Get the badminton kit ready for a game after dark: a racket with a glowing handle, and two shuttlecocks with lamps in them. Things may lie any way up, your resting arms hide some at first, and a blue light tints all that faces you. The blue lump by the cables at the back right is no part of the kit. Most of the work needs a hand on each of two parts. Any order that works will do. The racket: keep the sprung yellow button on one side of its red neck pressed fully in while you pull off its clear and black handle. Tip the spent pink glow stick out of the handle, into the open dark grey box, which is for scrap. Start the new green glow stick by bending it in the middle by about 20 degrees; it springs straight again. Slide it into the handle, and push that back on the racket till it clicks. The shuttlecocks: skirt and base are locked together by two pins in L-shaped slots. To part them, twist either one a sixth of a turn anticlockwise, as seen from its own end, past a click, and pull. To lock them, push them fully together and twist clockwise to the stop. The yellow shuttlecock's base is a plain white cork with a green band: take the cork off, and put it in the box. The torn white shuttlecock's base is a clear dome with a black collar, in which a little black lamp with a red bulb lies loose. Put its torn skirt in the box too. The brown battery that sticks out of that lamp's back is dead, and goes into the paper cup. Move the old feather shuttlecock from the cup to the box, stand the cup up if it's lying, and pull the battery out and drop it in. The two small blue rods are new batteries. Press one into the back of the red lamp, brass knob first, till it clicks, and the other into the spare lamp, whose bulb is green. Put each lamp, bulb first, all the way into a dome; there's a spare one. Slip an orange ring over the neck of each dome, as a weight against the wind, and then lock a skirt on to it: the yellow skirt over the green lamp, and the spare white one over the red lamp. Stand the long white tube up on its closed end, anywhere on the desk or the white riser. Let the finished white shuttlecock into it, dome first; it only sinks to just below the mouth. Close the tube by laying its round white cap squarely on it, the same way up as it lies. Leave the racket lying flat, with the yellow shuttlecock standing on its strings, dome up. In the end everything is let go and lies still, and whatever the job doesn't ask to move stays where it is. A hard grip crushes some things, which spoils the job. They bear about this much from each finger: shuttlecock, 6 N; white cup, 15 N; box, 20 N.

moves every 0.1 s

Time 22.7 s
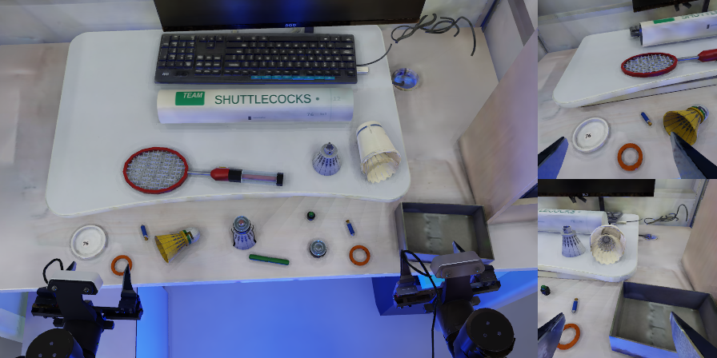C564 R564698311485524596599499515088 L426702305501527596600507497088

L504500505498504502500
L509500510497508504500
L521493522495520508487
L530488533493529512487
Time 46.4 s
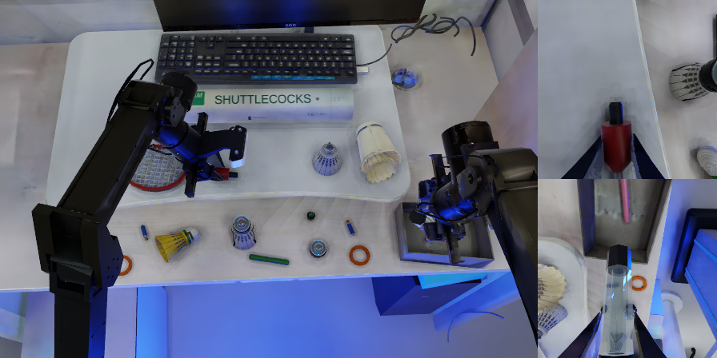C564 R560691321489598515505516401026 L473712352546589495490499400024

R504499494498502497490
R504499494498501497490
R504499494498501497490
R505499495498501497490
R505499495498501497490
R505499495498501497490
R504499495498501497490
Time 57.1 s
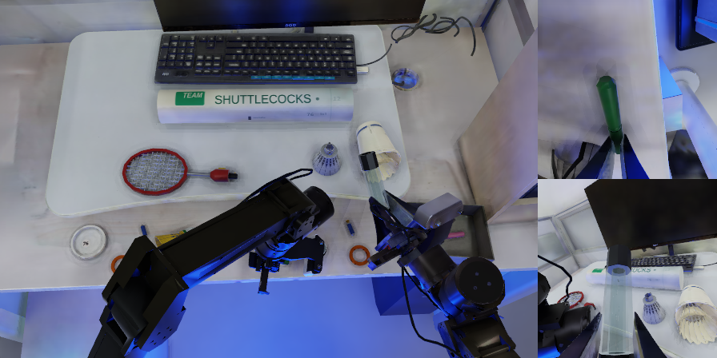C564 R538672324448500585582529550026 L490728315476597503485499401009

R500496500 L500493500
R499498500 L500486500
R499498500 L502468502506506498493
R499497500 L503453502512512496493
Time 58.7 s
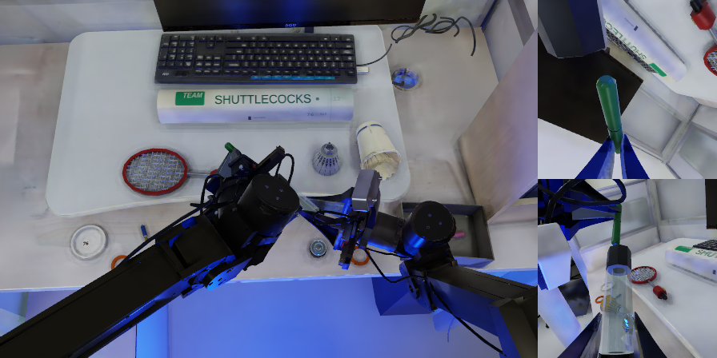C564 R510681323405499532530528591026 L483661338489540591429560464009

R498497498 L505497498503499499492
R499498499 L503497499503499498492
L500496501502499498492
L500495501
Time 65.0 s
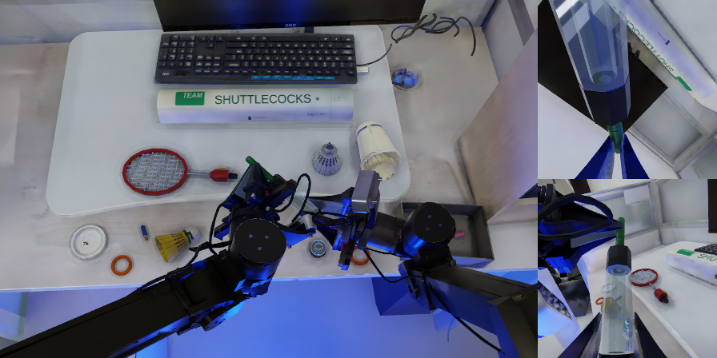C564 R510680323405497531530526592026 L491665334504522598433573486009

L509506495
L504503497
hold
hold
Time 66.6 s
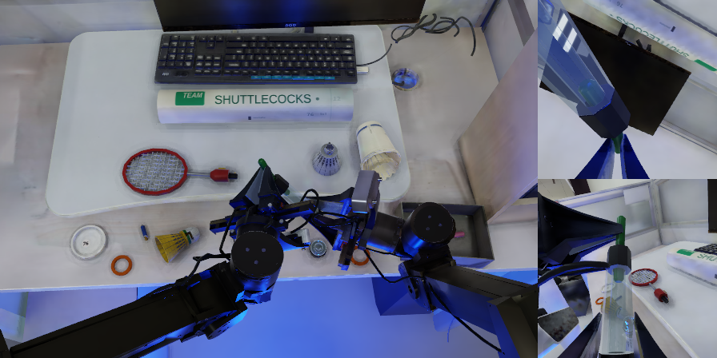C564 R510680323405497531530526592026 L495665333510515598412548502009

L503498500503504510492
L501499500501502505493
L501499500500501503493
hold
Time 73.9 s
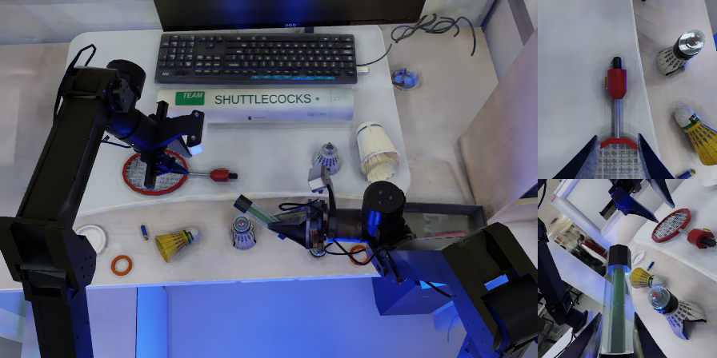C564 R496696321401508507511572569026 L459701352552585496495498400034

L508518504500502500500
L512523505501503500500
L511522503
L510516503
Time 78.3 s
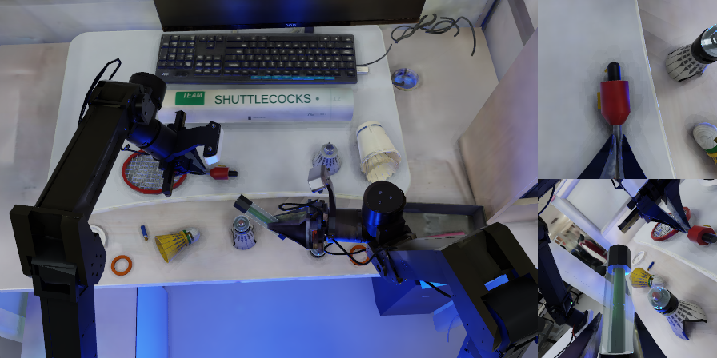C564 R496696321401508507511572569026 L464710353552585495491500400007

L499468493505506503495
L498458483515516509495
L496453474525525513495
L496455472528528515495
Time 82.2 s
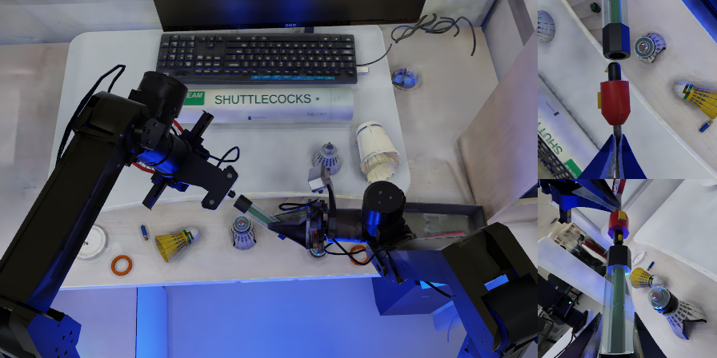C564 R496696321401508507511572569026 L468684339531594517443532424007

L501504498
L501503498
L501503499
L501503499
L501503499
L501504498
L501504498
L501503499
L501503499
L501503499
L501502499
L501502498
L501502498
L501502499
L501502499
L501502499
L501502499
L503503498
L504503497
L505503496
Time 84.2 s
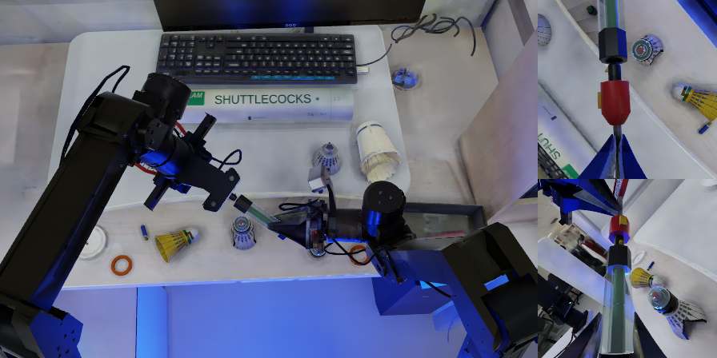C564 R496696321401508507511572569026 L469685338530594515442531425007

L505504497
L506502497
L506501497
L504500497
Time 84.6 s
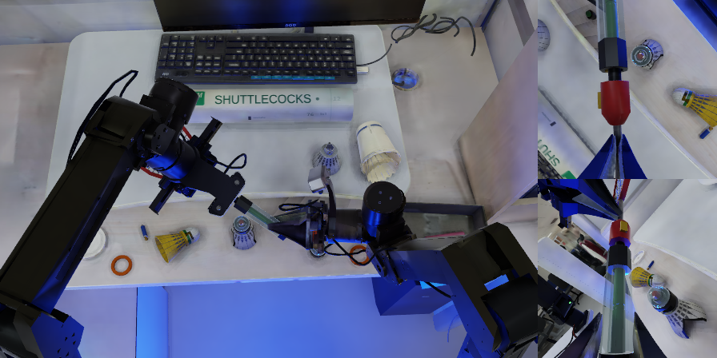C564 R496696321401509507511572568026 L470686337530594515442531425007

L502500499
L502500499
L502500499
L502500499
L502500499
L502500499
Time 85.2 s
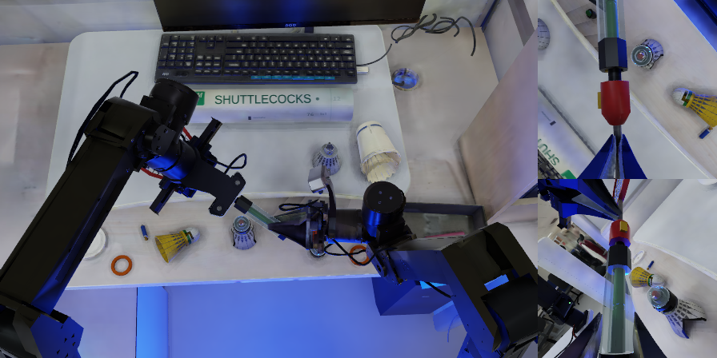C564 R496696321401509507511572568026 L470686337530594516442531425007

L502500499
L502500499
L502500499
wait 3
R499499501 L502500498
R498499501 L503500498
R497498502 L504501497
R496498502 L504502497
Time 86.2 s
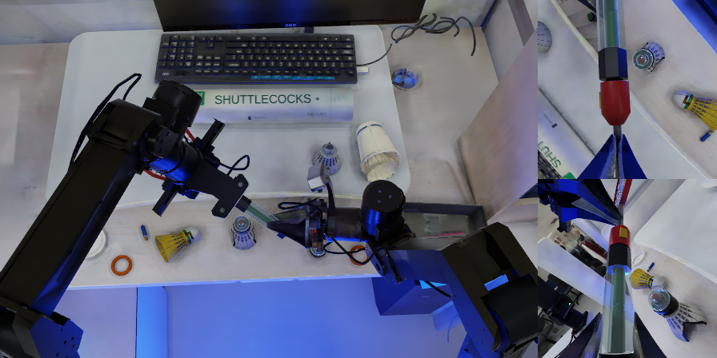C564 R496696322401508507511572569026 L472686336530594516442532425007

R495499502 L503502498
R495500502 L503502498
R495499502 L504502496
R496499502 L506502495
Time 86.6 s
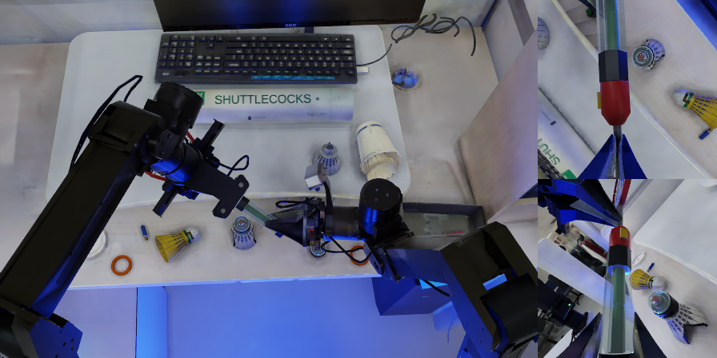C564 R495696322401509507511572568026 L471686337528594518443531424007

R496498502 L507502496498502498495
R497498501 L507502495497502498495
R497499501 L507502495497502498495
R497499501 L508502495497502498495
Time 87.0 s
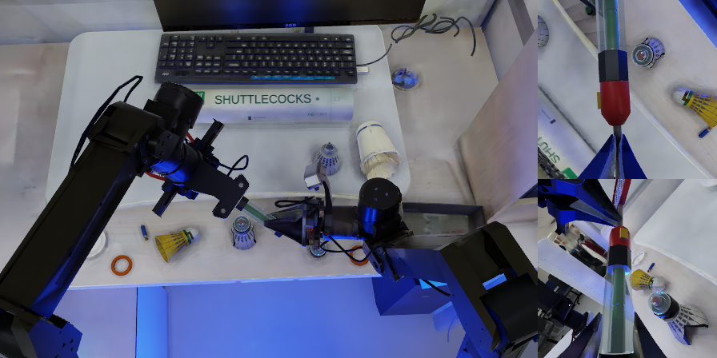C564 R495696322401509507511572568026 L471686337528594518443531424007

R499499500 L506501496497502497495
R501500499 L504500497497502497495
R502501498 L503500497497502497495
R503502497 L502500498497502498495
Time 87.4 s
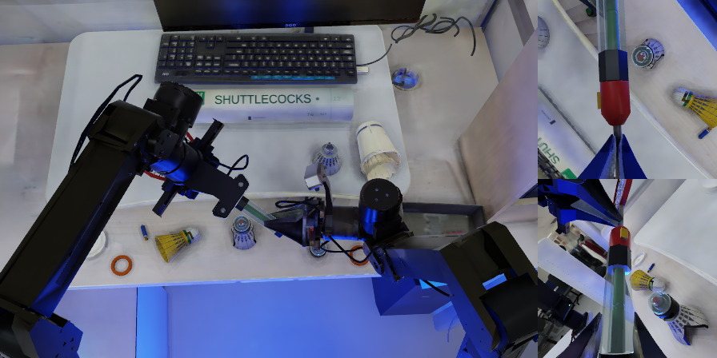C564 R495695322401508507511572569026 L471686337529594517443531424007

R503502498 L502500499498502498495
R502502499
R501502499
R501502499
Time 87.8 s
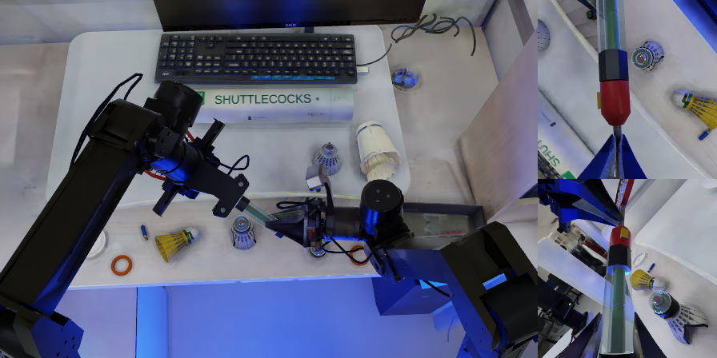C564 R495695322401508507511571569026 L471686336529594516442531424007

R501502499
R501502500
hold
hold
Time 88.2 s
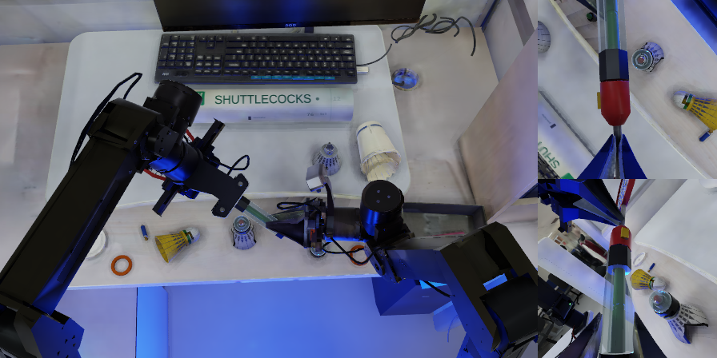C564 R496695322401508507511571569026 L472686336530594515442531425007

hold
hold
R501501500499500499520
R501501500499500499520
R500502500499500499516
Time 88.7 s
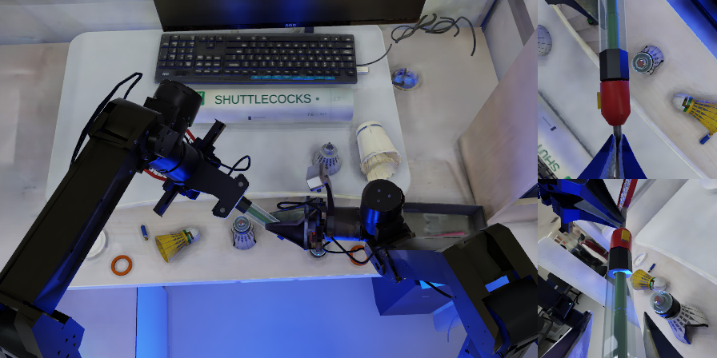C564 R496695322401508507511571570043 L472686336531594514442531425007

R500503500 L497500501
R501503500 L497500501
R501503500 L497500502
R500503500 L497500502
R500503500 L497500501
R500503500 L498500501
R507502499 L497500502
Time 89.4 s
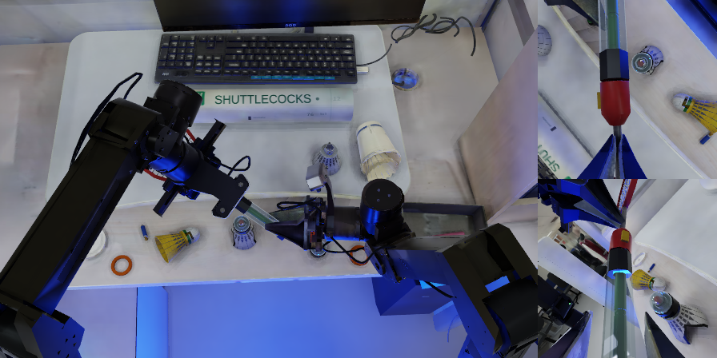C564 R496695321401508507511571570044 L472686336531594514442531425007

R514502498 L497500502
R529501498500503498500 L497500501
R540502498501504497500 L497500501
R548506511508518490521 L492503505498497500495
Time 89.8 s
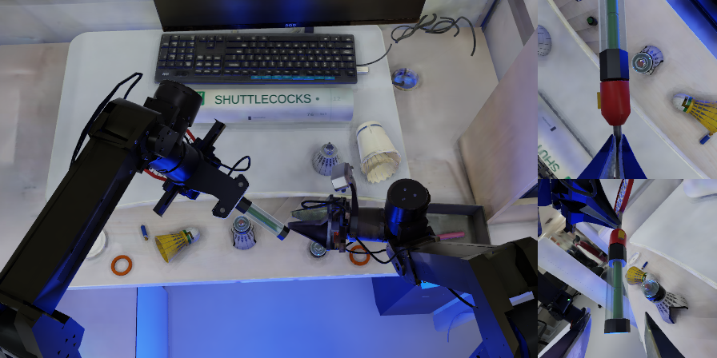C564 R508694322402511514517568571049 L472686336531594514442531424007

R551511521514531483521 L487506508496494499495
R555514530519541478530 L474513516490488496495
R558516533520544477521 L462518522485482495495
R561515535521546477514 L450525528479476492495
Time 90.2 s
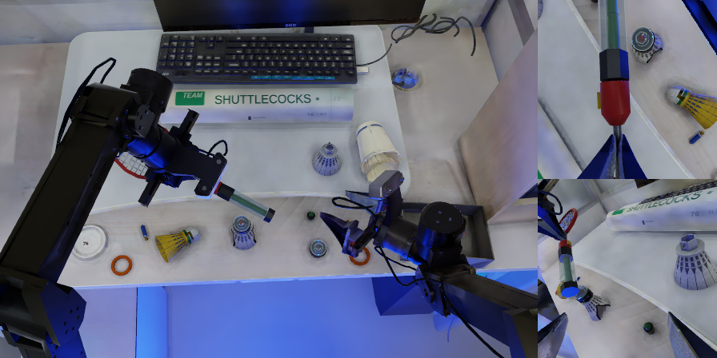C564 R527699333426524562566540564084 L461692343535593506457522412007

R562510535522546477505 L444528530476473491495
R557505531521542479500 L453527524478476491495
R551504526518537481500 L463526517481480493495
R537501517513526487500 L484525506489489495495
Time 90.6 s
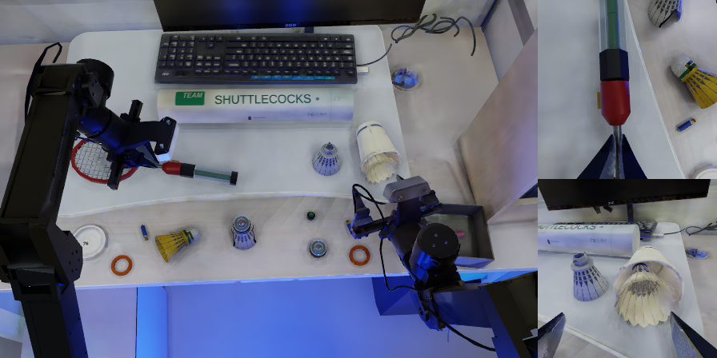C564 R545702344467519592594509532087 L443702352543590496485503401007

R525499511510517492500 L497526500495496496495
R512499505505508496500 L502520500
R505499501502504498500 L501513502
R502500500 L500506500
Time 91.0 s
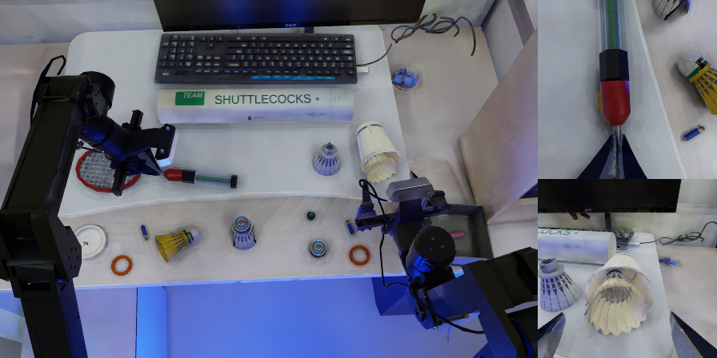C564 R551702347482513597598500519087 L443711352546589494488500401007

L500503499
hold
R502501500
R502501500 L499500498
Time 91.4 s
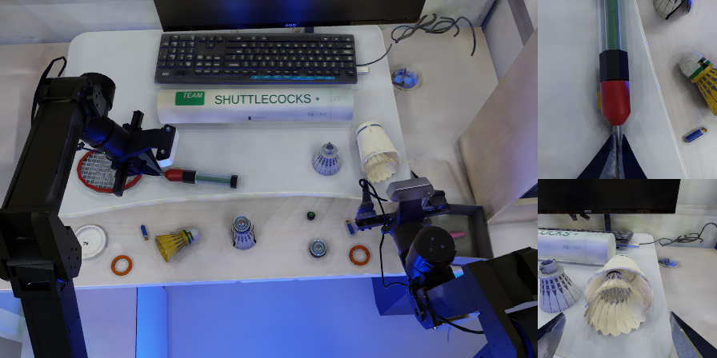C564 R551702347482513598598499518087 L443711352546588495489500401007

L499500498
hold
hold
hold
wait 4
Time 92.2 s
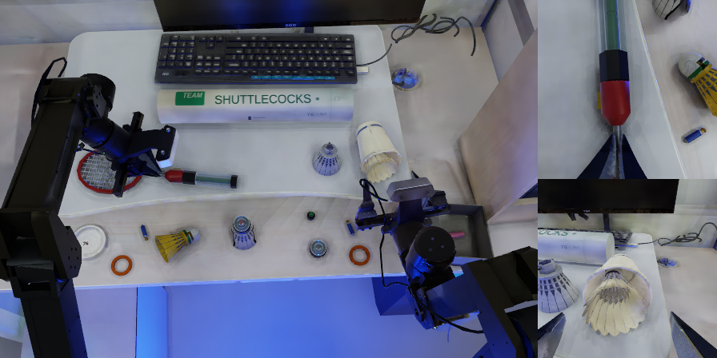C564 R551702347483513598598499518087 L443712352547588494489499401007

L499499500500499500524
L499499500500499500524
L499499500500500501517
hold
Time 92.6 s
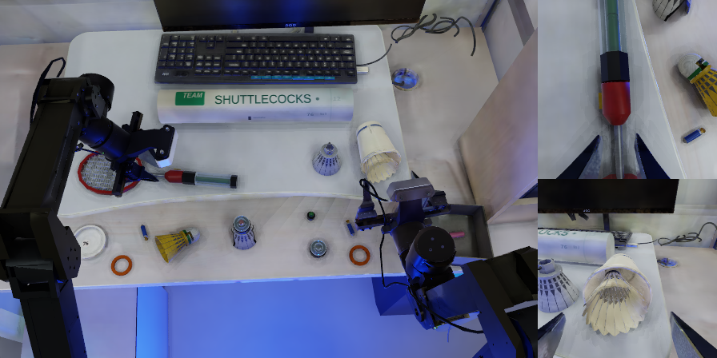C564 R551702347483513598598499518087 L443711352547588495489500401029

hold
hold
hold
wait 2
L497496500
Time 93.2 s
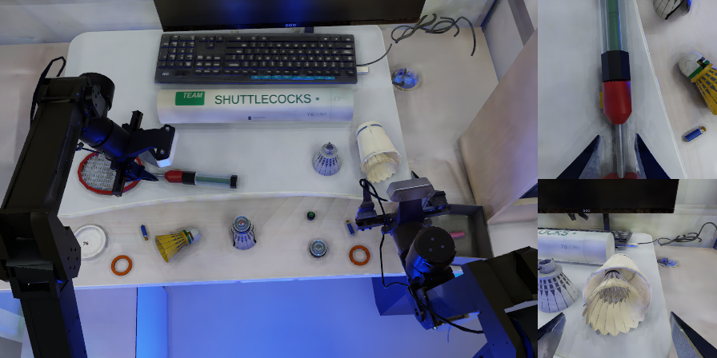C564 R551702347483513598598499518087 L442711352546589495489500401029

L495491501
L489482499500501501500
L484477497500503501500
L486485484504516508500
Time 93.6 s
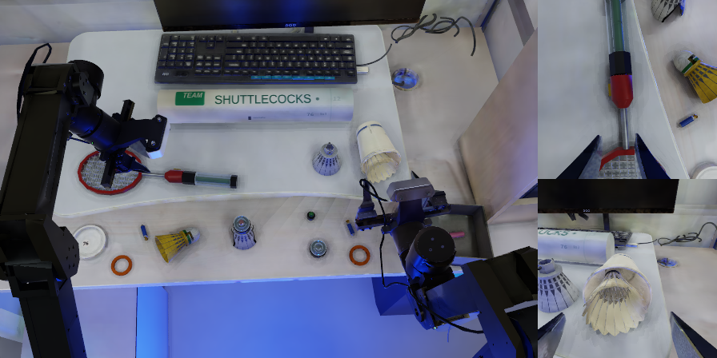C564 R551702347483513598598499517087 L439703352544590496485503401029

L490496472509529514500
L493504466513538519496
L495507468517542519500
L492517471518543520500
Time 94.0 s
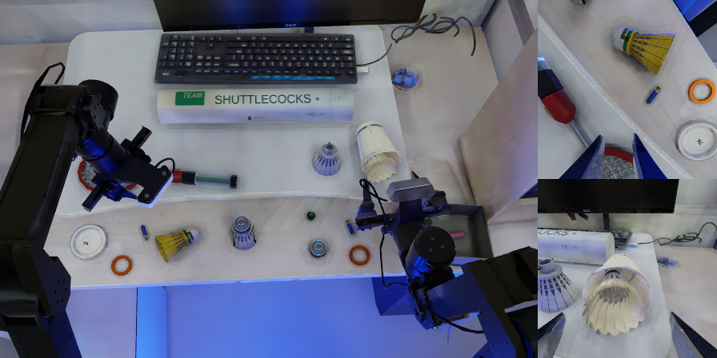C564 R551702347483513598598499517087 L437704338520598493442506419026

L491524473518543520500
L493525479516538517500
L494524485514532515500
L495517492511522511500
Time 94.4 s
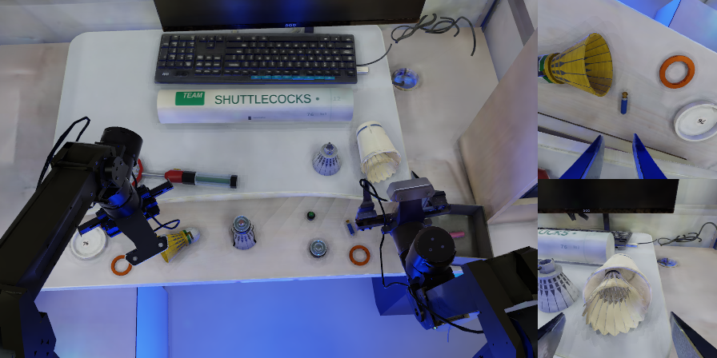C564 R551702347483513598598499517087 L435713327499600504411502454026

L497511496508515507500
L498505501505507503500
L498503502502503502500
L498501502
